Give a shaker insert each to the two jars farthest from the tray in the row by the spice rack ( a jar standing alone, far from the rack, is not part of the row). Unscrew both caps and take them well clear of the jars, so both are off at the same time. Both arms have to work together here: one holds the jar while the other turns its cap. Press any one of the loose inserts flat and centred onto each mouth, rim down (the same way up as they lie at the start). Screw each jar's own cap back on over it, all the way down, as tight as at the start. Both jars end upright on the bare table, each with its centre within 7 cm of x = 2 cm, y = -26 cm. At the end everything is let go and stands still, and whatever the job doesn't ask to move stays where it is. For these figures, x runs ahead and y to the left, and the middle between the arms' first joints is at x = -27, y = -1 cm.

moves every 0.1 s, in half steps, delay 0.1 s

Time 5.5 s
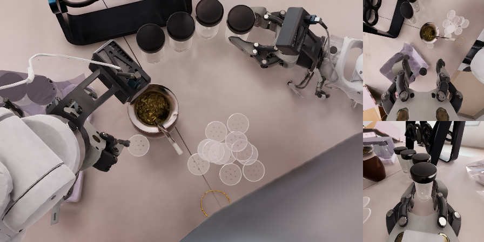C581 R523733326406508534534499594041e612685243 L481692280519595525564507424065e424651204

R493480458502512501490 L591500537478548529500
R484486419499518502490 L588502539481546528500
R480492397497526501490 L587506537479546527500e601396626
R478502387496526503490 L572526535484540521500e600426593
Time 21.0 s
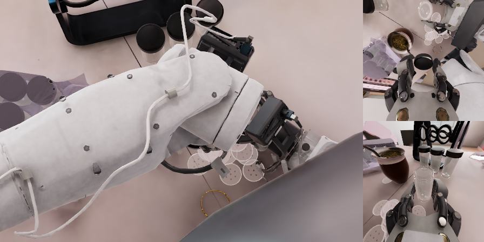C581 R516734298419508558558499581042e613681219 L506702271500600499588499452045e439620239

R477478535 L473518400502508501490e454482467
R458480555 L476548417502516501490
R442484567 L486570432498526499490
R443494556 L496594448496536498490
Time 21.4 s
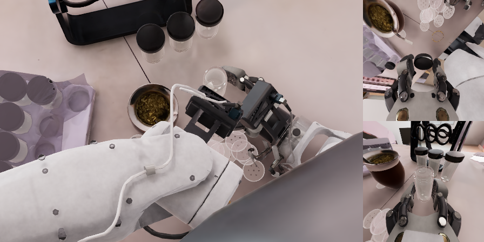C581 R509733306419509558558499581042e610684223 L501710255500600500582500443045e432620234

R453500538 L501608464498544499490
R472502519 L500616470497544501490
R487504507 L501614473497542501490
R497502501500500500523 L500600478499532502490
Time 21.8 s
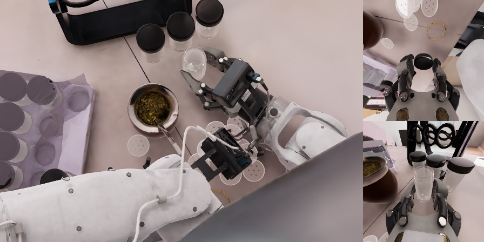C581 R503734312419507558558499581042e604687228 L501732250500600500560500420045e435628235

R498502499500500500523 L500586482499524502490e521554500
R498498499500500500517 L503558490498514499490e510544494
R498496499 L504534493
R506496492 L504514502500500500519
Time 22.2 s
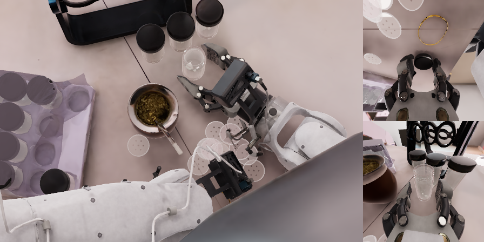C581 R503734312419508558558499581063e604687228 L501744248500600499551499414045e438635235

R516494486 L502504501500500500519
R536492474 L504500502500502500515
R553488464 L502500501
R556488471502492501500 L504500502
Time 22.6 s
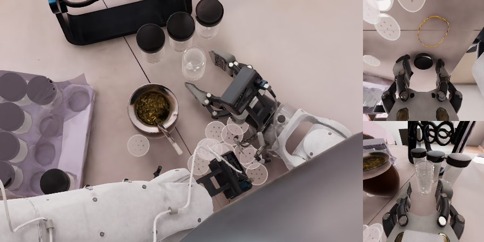C581 R510734307419509558558499581063e609685226 L501745248500600499551499414063e438636235

R553488485502486501500 L502502501
R543488525504472502500
R529488549502460501500
R525486586504454500500e513502626
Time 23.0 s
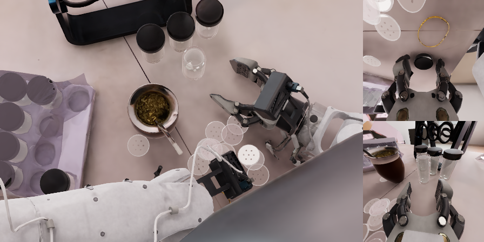C581 R518734307409509541541501591063e616682235 L501745248500600499551499414063e439636235

R516486594506450501500
R515488601506454501500
R511488591504456500500
R505490568504470500500
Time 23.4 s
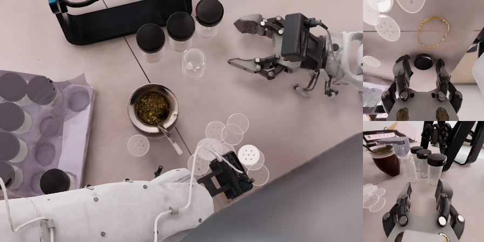C581 R522733321401507510510500599063e615681258 L501745248500600499550499414063e439636235

R503490551503480499500
R499494520500490500500e483482550
R498492512e500488522
R497496496
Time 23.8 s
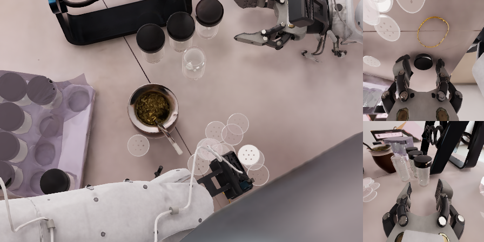C581 R523733329400508499499500600063e609678273 L501745248500600499550499414063e439636235

R496494498
R496492500
R497494501
R497494501
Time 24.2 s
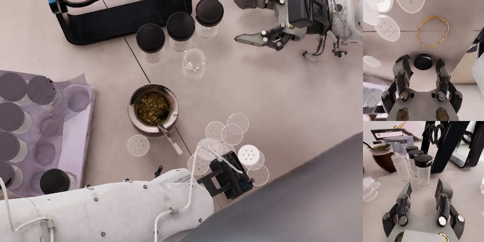C581 R523733329400508498498500600063e609677274 L501745248500600499550499414063e439636235

hold
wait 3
R491502500
R480504499
R461506497
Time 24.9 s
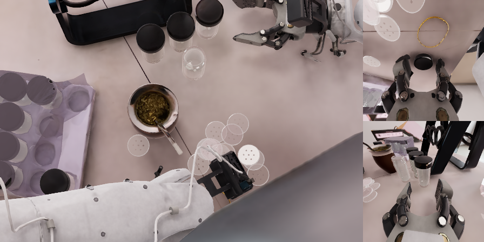C581 R521732329400508498498499600063e607678274 L501745248500600499550499414063e439636235

R450508496
R447506497e469502515 L500492500
R454506498e473498517 L500484500
R468506497 L507460504
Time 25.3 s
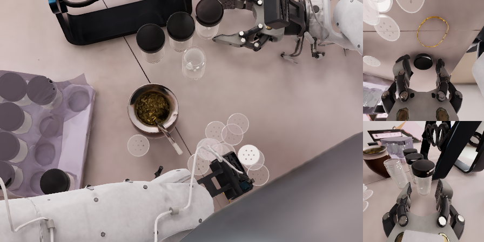C581 R512734329400508498498499600063e603679275 L501744247500600499550499413063e438635235

R480504499 L514440507
R491502500502500501463 L534420513
R496500500502500501463 L548408516
R498500499500500500475 L559406522504506497500e519472519
